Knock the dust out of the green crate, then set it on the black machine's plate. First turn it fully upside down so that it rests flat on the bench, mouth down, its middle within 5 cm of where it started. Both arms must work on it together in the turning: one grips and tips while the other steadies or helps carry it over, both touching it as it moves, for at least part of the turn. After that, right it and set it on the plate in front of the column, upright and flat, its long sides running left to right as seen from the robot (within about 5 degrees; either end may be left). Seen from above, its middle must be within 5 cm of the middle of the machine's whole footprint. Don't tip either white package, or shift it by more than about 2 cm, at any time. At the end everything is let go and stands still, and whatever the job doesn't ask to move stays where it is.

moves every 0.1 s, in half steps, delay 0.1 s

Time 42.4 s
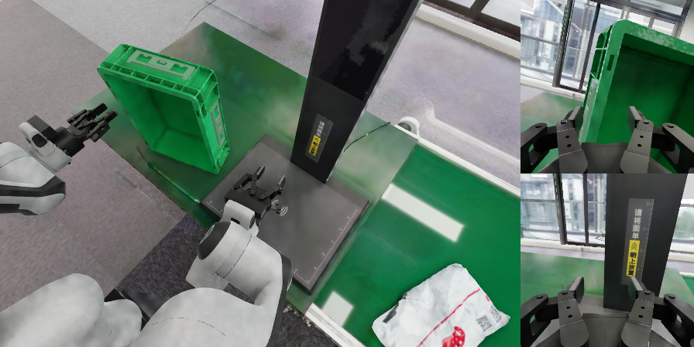C563 R518658332549519585587497451052e491561201 L397644380563506577575469442052e397553259

R572482411488518501500 L524408466452506487500
R572480411488518501500 L531400468450500488500
R572480411488518501500 L539398469449500489500
R551484432490514500500 L535426473462500494500
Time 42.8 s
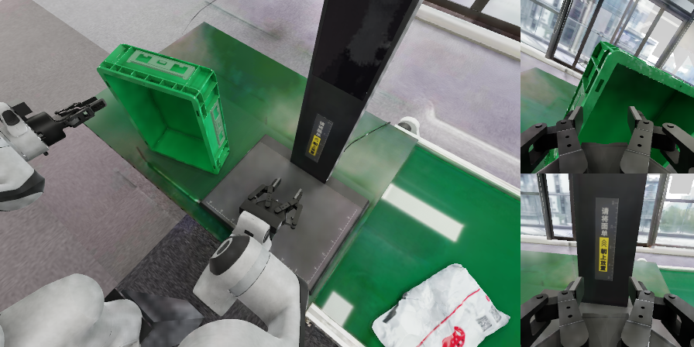C563 R528656321555522581583496445052e497557194 L399630378564519574571450451052e406552246

R551484432490514500500 L533426474464498493500
R554486430490514500500 L533428477460498491500
R541490442492512499500 L528450481467498493500
R549488436490512500500 L530440487465496494500
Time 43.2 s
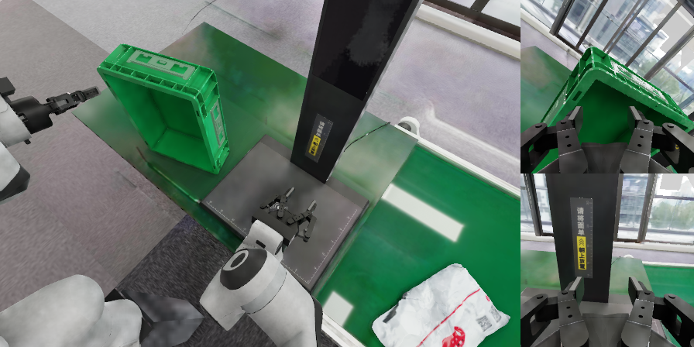C563 R535655314559525577580494441052e502554187 L402621375565528571569438462052e413552236

R554486430490514500500 L533436490459496494500
R563484421488516501500 L539440498452492494500
R569482413488518501500 L542440505450488498500
R570482410487518503500 L547452514450484501500
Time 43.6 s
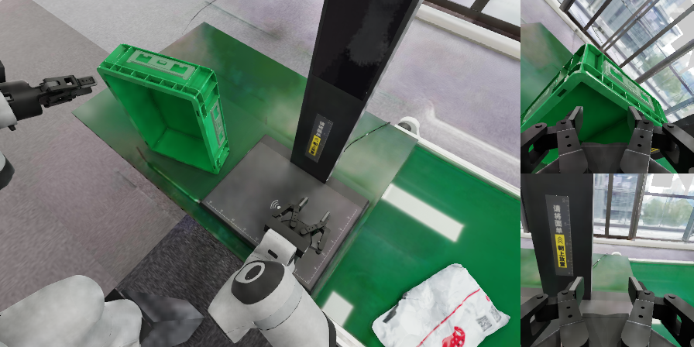C563 R544653306564527572576492435052e507553180 L407613374563542565567429481052e417553232

R570482410487516503500 L548464519451482503500
R567482410488516504500 L547472522450480504500
R565484411488516504500 L544476524450478504500
R564486412488516504500 L542474525450478504500
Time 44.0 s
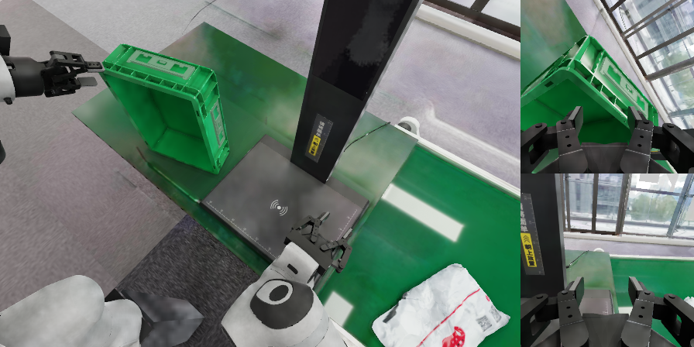C563 R556651295570530565570489430052e512552170 L414610377557558558568427507052e421554231

R562486414486516505500 L539474528451478503500
R562488416486514505500 L536476530451478503500
R563490418486514508500 L536478533450480501500
R564492420486512508500 L537480535449480499500
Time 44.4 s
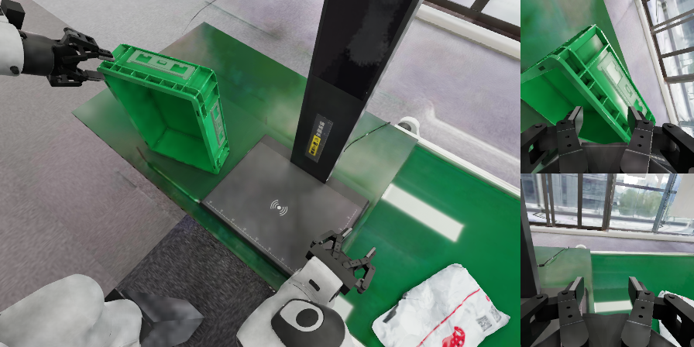C563 R566649284575532558565486425052e515552160 L419606379549572549567433532052e422554234

R564494422485512509500 L537480537449482499500
R564494422485510509500 L538482542451480503500
R562496424486510511500 L539484543451478505500
R561496425486510511500 L542488548456474512500
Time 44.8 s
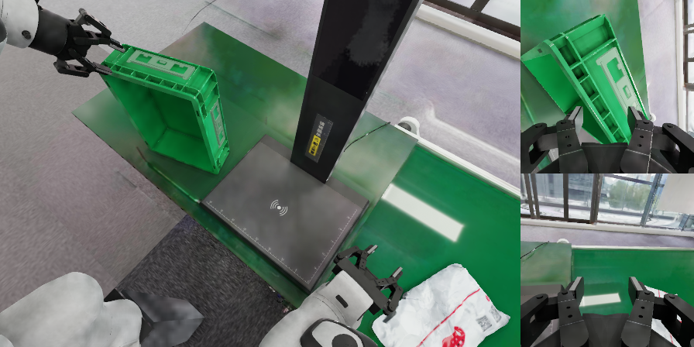C563 R576648275577536552560483422052e516553153 L424605382543582537564443552052e420553241

R561496425486510511500 L545490551458472515500
R559494426486510511500 L547494554462470520500
R560494428486510511500 L549494556465470520500
R559494429486510511500 L548494559466470521500
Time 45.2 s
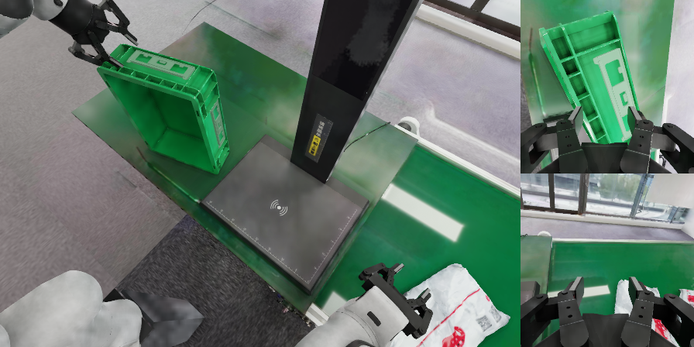C563 R588647264580541544555480419052e516555146 L430605388527593526559462572052e415553252

R560494430489508511500 L548494559466470521500
R556494436489508511500 L545494558469470519500
R551492445490506510500 L543494558473472514500
R544490458492504509500 L539496553476476508500
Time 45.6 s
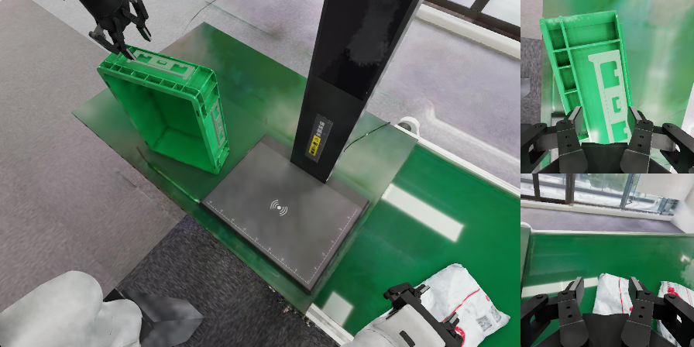C563 R598646253582545536550476417052e515556141 L437605394509599514549484586052e406556268

R527492476495502506500 L529498541482484504500
R522492483496500508500 L524498534485488504500
R519494485496500508500 L518496526486488505500
R519494485496500508500 L517492522489488509500
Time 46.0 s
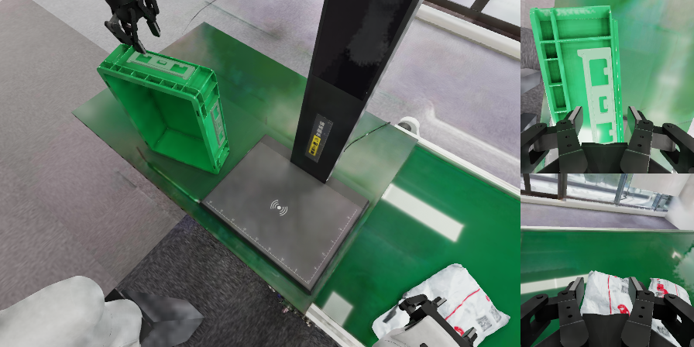C563 R602646249582546534548475416052e514556139 L439606398506600507543491590052e401560280

R520492487496500508500 L519492521491490507500
R519494488496500508500 L518494519492490506500
R514494492496498508500 L514496517492492506500
R512494493496498505500 L511498517492492506500
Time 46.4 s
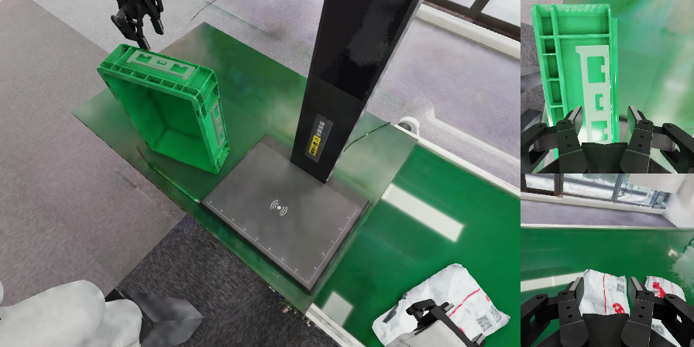C563 R604646247582547532547474416052e514556139 L441605400503600504540495591052e402564286

R514494492496498505500 L511498517492492506500
R512494493498500507500 L511498517494492505500
R509494495498498507500 L509498515495494504500
R506496498498498507500 L507500512
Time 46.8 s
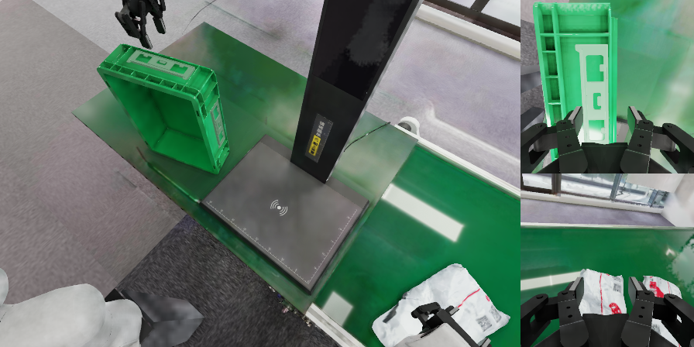C563 R606645246582548530546474415052e513556139 L443606401501600500538499592052e403566291

R503496500498496507500 L502498509
R501496502498496507500 L502498506
R502496503498496507500 L501496504
R502496503499498506500 L502496503
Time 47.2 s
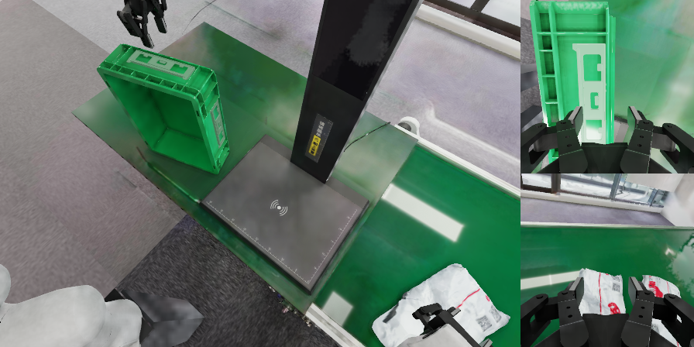C563 R606645246582549531547474416052e513556139 L442605402501600500537500593052e403568293

R502494503 L504498505
R501496502 L504500505
L501502504
hold
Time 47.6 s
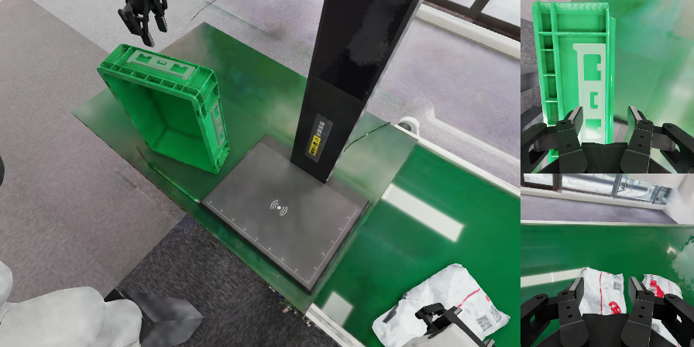C563 R606645246581550531548474416052e513556138 L443605402500600500537500593052e404569294

hold
hold
L499498496
L499498496
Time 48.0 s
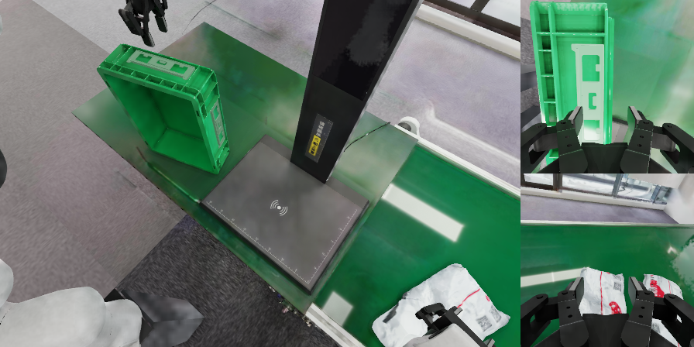C563 R606645246581550531548474416052e513557138 L443606403500600500537500593052e404569294

L499498496
L499498496
L499498496
L501504494500500500476
L502510493500502500476
L505526491500502500478
L511542489501504502493
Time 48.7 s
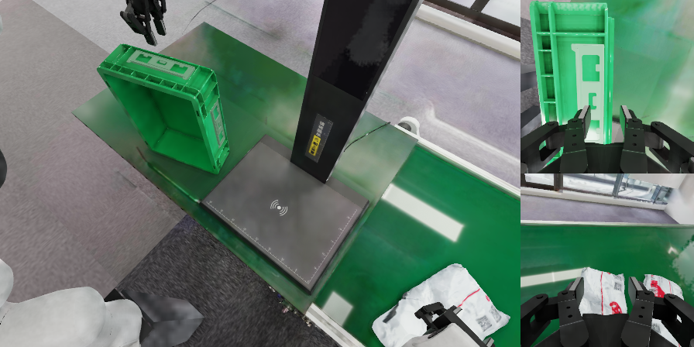C563 R606645246581550531548474416052e513557138 L443606402500600499537501593028e404569294

L511552489
L507554487
L503548485
L499530486
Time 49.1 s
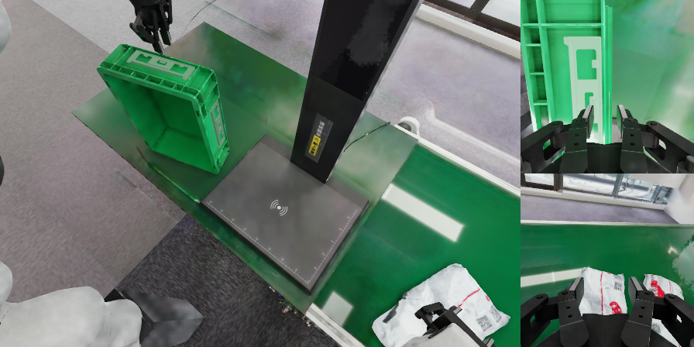C563 R606645246581550531548475416052e514557138 L445614402498600499539501592028e403568293

L500524487
L501520489
L503520490
L503522490501498494500
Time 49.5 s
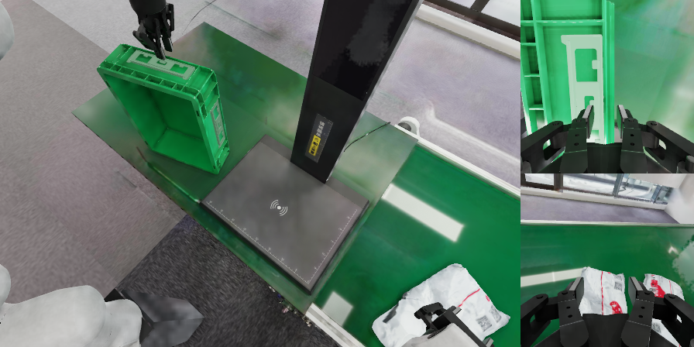C563 R606645246581550531548475416052e513557138 L445616402497600500539501592028e403567292

L503522490501498494500
L501522492499498493500
L500518490499498493500
L503514490499498493500
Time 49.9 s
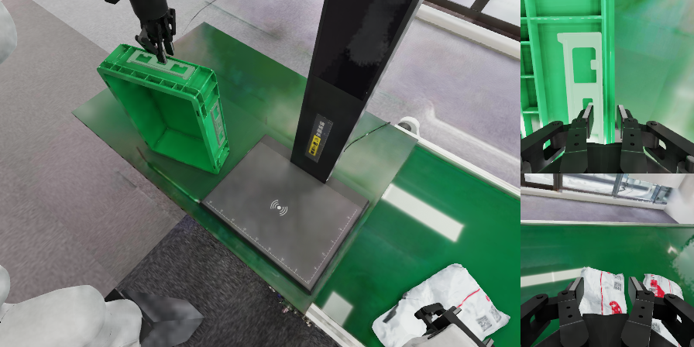C563 R606645246581550531548474416052e513557138 L445620402497600499539502592028e403567291

L503508490502498493500
L503504490502498493500
L503502490502498493500
L501502489501498494500
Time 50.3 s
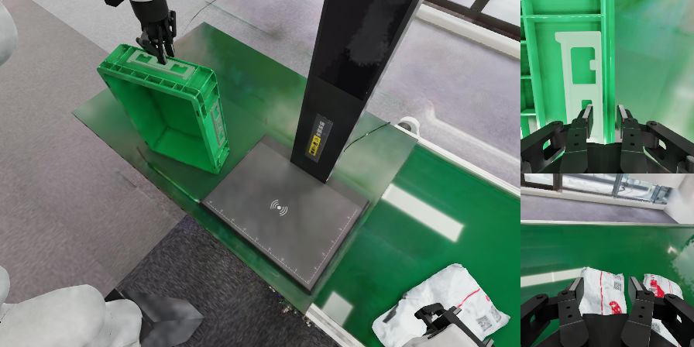C563 R606645246581550531548474416052e513557138 L445620402498600500539501592028e403566291

L503502490499498493500
L501504492
L498502494
hold
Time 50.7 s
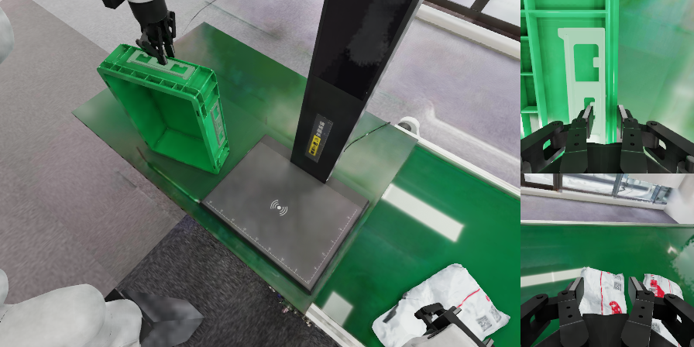C563 R606645246581550531548474416052e514557138 L445620401500600500537500593028e402565289

hold
hold
hold
hold
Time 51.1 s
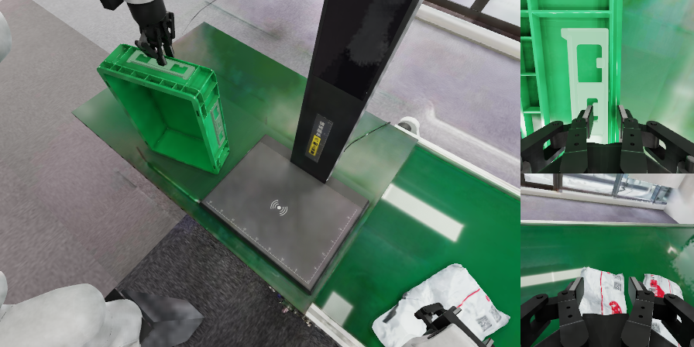C563 R606645246581550531548474416052e514557138 L445620400500600500538500592028e402565288

hold
hold
hold
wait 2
L502500503500500500472
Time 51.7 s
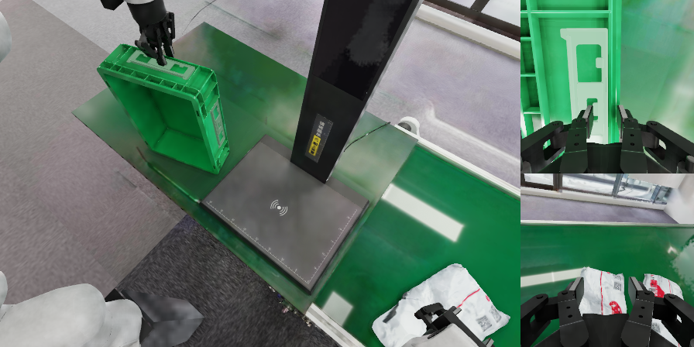C563 R606645246581550531548474416052e514557138 L445620400500600500538500592027e402565288

L502500503500500500472
L502500503500500500474
L501502502500500500489
L500500500500500500495
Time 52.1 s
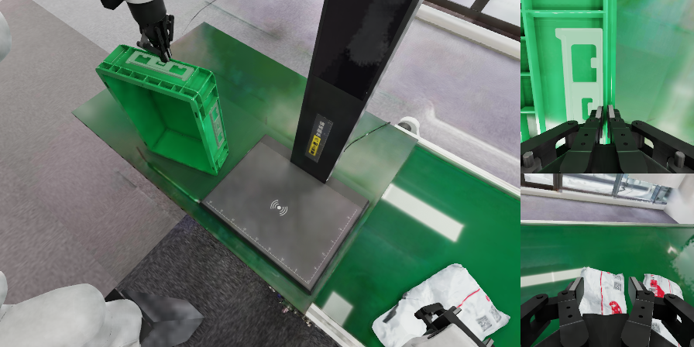C563 R606645246581550531548474416052e514557138 L445620401500600500538500592005e402565289

L500496500498500501495
L500496500498500501495
L500496500
L500496500
L500496500
L500496500
L500496500
L500496500
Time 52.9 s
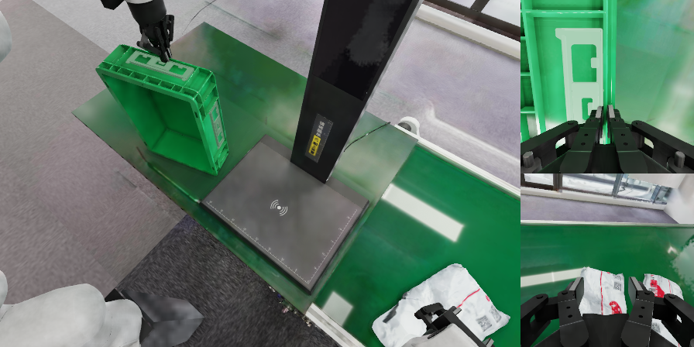C563 R606645246581550531548474416052e514557138 L445620401500600500538500592005e403565289

L500496500
L500496500
L500488500
L500480500
